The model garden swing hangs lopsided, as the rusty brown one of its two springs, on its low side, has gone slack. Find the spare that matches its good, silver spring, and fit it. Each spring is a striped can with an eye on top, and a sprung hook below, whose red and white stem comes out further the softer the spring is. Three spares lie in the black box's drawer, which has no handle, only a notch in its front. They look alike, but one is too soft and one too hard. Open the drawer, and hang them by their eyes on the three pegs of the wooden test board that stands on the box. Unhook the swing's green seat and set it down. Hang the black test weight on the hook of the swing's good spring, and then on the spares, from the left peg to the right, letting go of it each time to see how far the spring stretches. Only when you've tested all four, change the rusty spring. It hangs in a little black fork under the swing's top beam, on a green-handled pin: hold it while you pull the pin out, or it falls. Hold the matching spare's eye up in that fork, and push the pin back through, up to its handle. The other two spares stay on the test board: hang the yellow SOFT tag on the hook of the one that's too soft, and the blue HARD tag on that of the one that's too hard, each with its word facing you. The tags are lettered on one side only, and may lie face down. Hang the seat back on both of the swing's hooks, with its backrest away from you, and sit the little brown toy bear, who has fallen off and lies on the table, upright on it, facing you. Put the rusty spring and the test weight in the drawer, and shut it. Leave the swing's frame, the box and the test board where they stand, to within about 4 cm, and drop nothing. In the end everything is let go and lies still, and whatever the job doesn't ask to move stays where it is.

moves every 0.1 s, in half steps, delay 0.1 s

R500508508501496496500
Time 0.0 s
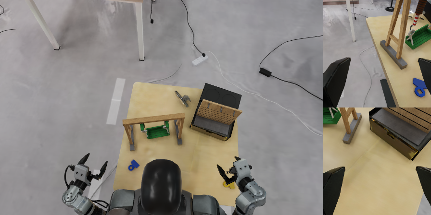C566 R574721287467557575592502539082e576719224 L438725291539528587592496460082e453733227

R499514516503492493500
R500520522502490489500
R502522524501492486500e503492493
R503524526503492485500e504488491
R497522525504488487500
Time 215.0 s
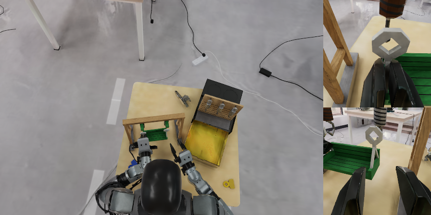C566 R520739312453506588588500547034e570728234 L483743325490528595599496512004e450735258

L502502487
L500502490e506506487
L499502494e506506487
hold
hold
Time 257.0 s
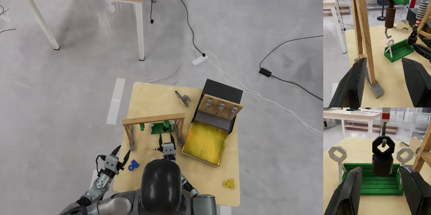C566 R510748328486504599599499514042e547738245 L466727303546520587589498454042e428692231

R503510518 L498504498
R502508520 L498504498
R501506518498502502500 L498504498
R503506516 L498504500
R501506516
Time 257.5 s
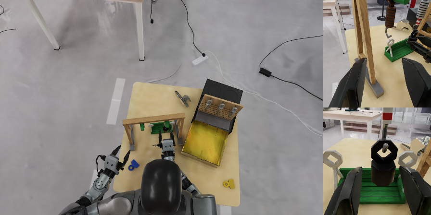C566 R510749332487504599599499513042e545738249 L466727303546520587589498454042e428692231

R501504514
R502506510
R503504506
R503502504
R502502502498502502460
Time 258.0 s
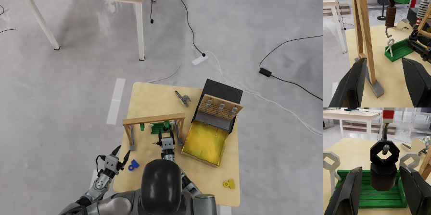C566 R510750334488504599599499512042e545737251 L466727303545520587589498454042e428692231

R502502502498502502460
R502502502498500502473
R502502502498500502473
R502502502498500502473
R502498502
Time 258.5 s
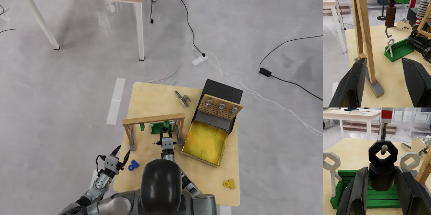C566 R510750334488504599599500512028e544737251 L466727303545520587589498454042e428692231

R502494502
R504486501
R504482501
R504478501496502501490
R504476499492500500490
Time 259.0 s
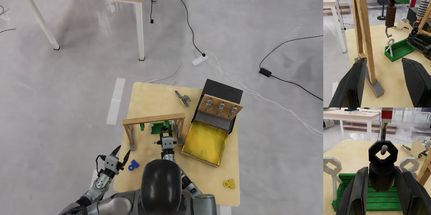C566 R509747334487505599599500513028e545737251 L466728303545520587589498454042e428692231

R506480497482500499490
R506484497475500499490
R503488495471500499490
R501492496469500500490
R499492496478500500490
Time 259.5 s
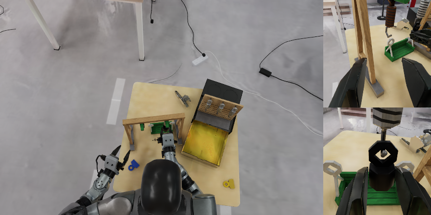C566 R510744333488521597599499512028e545737251 L466728303545520587589498454042e428692231

R502494498484500499490
R502496500492500500490
R500496500
R498496502
R498494502
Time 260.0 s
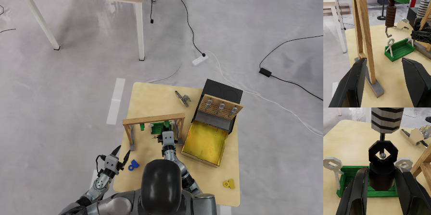C566 R511744332489531594599499512028e544737253 L466728303545520587589498454042e428692231

R498494502
R498494502
R498494502
R498494502
R498494502
R496494503
R496492503
R498494502
R498494502
R498494502
R498494502
R498494502
R498494502
R498494502
R498494502
R498494502
R498494502
R498496502
R498496502
R498496502
R498496500
hold
R500498498
R501498496
R501498494500500498490
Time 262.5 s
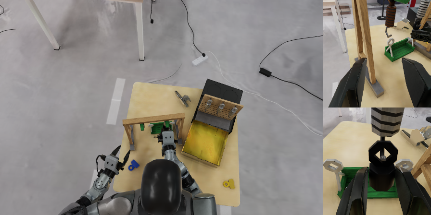C566 R510744333488530595599500512028e544737253 L466728303545520587589498454042e428692231

R500500490
R502500487
R501498486
R501494486
R501494484
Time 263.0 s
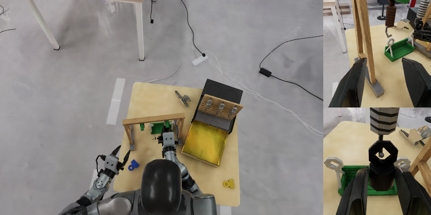C566 R511743331489530595599500512028e544737252 L466728303545520587589498454042e428692231

R503494483
R503494483
R501494484
R499494486
R501496486
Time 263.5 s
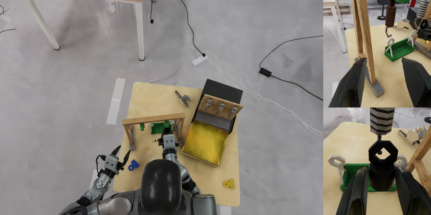C566 R511741328489530595599500512028e545738250 L466728303545520587589498454042e428692231

R501498486
R499500486
R500500488
R500500488
R500502492
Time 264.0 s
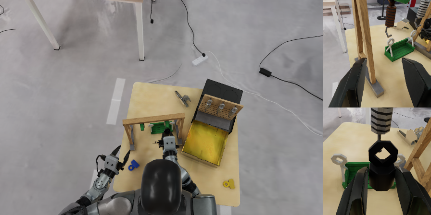C566 R512740325489530595599499512028e545738249 L466728303545520587589498454042e428692231

R500502492
R500504490
R500504488
R500502490
R502502489
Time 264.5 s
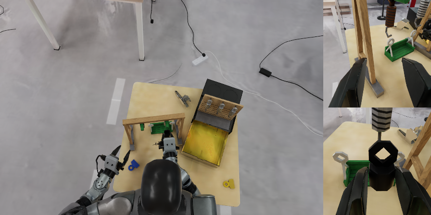C566 R512739324489530595599500512028e545738248 L466728303545520587589498454042e428692231

R502502489
R500504488
R500502488
R500504490
R501502494
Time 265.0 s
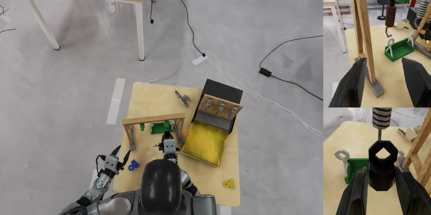C566 R512739322489530595599500512028e546738246 L466728303545520587589498454042e428692231

R501504496
R501504496
R501504496
R501504496
R502504498
R502506498
R502504498
R502504498
R502504498
R500504498
R500504498
R502504498
R510504498502502498490e509500496
R532502498507508497490e527498491
R563496498513516495490e550494484
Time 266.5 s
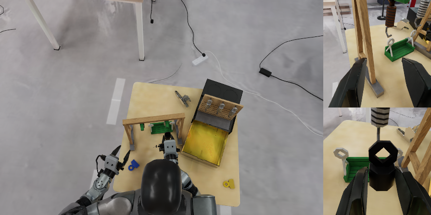C566 R513740321490530595599498511028e548738245 L466728303545520587589498454042e428692231

R585488496518522499490e567488479
R598478492520526500490e577480477
R603472487523528504490e577472475
R597468484521526504490e571468478
R579470485517522505490e556470483
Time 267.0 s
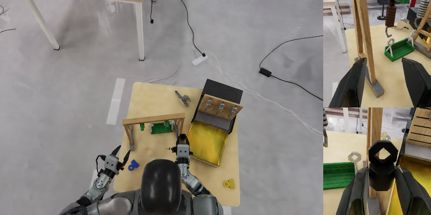C566 R532737320506517598600494495028e562734241 L466728303545520587589498454042e428692231

R553476490513514504490e535478489
R530486496507508503490e515490495
R516494499502506502490
R510496500
R508498500
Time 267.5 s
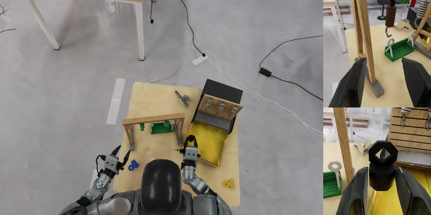C566 R540734318513511599599497487028e569730239 L466728303545520587589498454042e428692231

R508498500
R509498502
R509498502
R509498502
R508500500
R508500500
R506500501
R506500501
R506500501
R506500501
R510500508e500500502
R517502527505504495490e497504515
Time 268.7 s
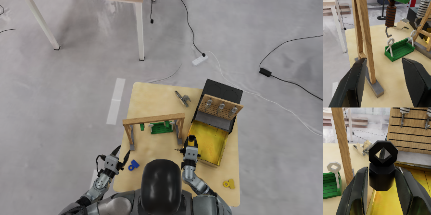C566 R541733318514511598599497486028e568730240 L466728303545520587589498454042e428692231

R528504554507506493490e491508530
R541506578507510495490e484510546
R554504592507514495490e480510557
R563506596506516499490e479506561
R566508591503516504490e479502559
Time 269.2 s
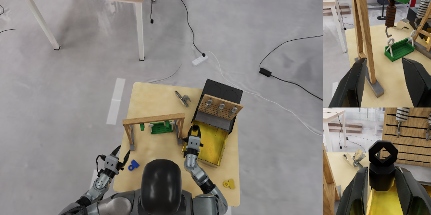C566 R547734333519505598598494481028e566732248 L466728303545520587589498454042e428692231

R562506580501516506490e479498553
R552506561500512508490e482496544
R536504538501508506490e489496529
R522500518501504504490e496498513
R510496508
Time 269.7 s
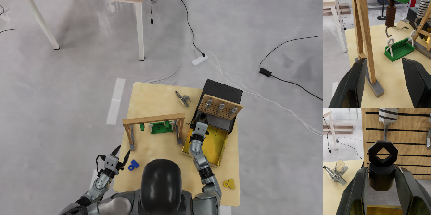C566 R557736347528506596596498472028e561732257 L466728303545520587589498454042e428692231

R503492506
R501492504
R501490504
R501490504
R501490504
R501490504
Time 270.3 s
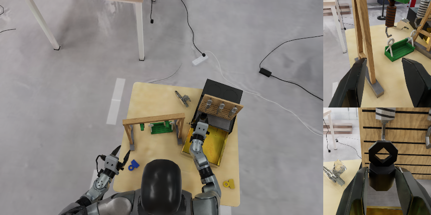C566 R558736347528506596596499472028e561732258 L466728303545520587589498454042e428692231

R501492504
R500494502
R500494502
R500494502
R500494502
R500494502
R500494502
R500496502
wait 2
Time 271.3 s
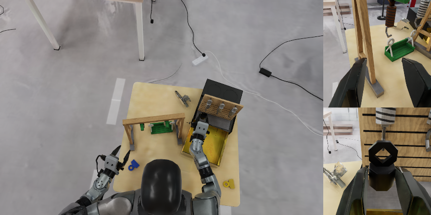C566 R558735348528506596596499472028e561732258 L466728303545520587589498454042e428692231

hold
R502498500496500501490
R502498500491502504490
R502500500481502508490
R502500500475502509490
R505502503473500509490
R505504505475500507490
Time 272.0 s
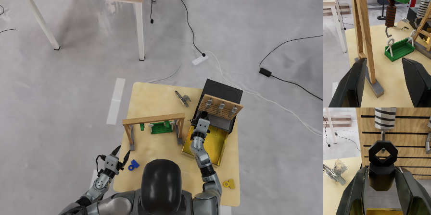C566 R558734348528516595596501471028e562731260 L466728303545520587589498454042e428692231

R507506507485500505490
R505508507490502502490
R508506509
R508508509
R505508507
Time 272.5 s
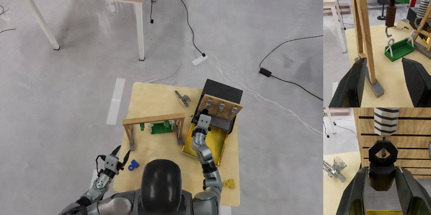C566 R559734350528525593596501471028e563729264 L466728303545520587589498454042e428692231

R505508507
R503504507
R503504507
R503504507
R503506507
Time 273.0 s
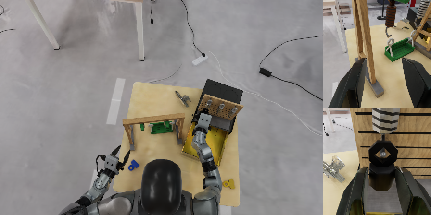C566 R559736352528526592596501471028e562729265 L466728303545520587589498454042e428692231

R503506507
R503504506
R501506504
R501506504
R501506504
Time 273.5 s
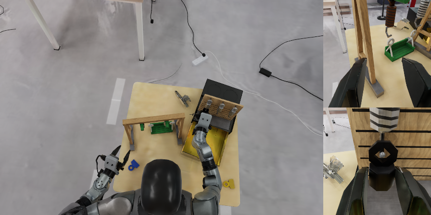C566 R560737353528526592596501471028e562728266 L466728303545520587589498454042e428692231

R498506502
R498506502
hold
hold
hold
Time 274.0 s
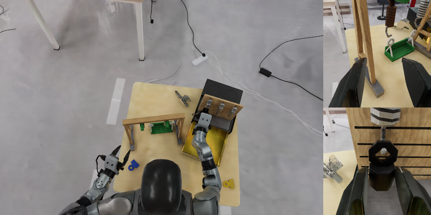C566 R560738353528526592596501471028e562729266 L466728303545520587589498454042e428692231

hold
hold
hold
hold
R500502500504500499490
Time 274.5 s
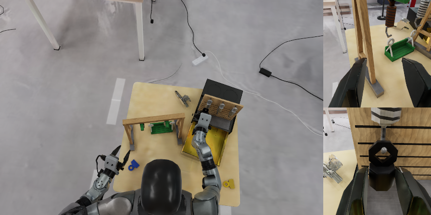C566 R560738353528526592596501471028e562729266 L466728303545520587589498454042e428692231

R500502500508500499490
R500506502513500495490
R502512502519500492490
R502514502521500492490
R502514502522502490490
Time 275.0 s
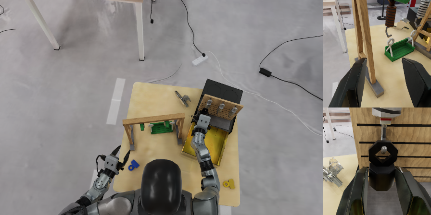C566 R560739354529517594596501471028e560730264 L466728303545520587589498454042e428692231

R502510502517502493490
R502510500513500493490
R502508498506500497490
R500506498
R500506498500500498515
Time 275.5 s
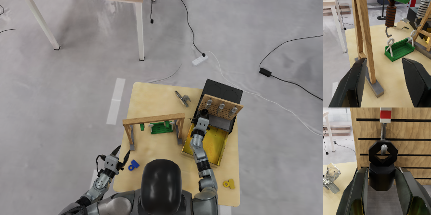C566 R560740354530505595595500470028e558731264 L466728303545520587589498454042e428692231

R500506498500500498515
R500506498498500500512
R499508496
R499508496
R500508498
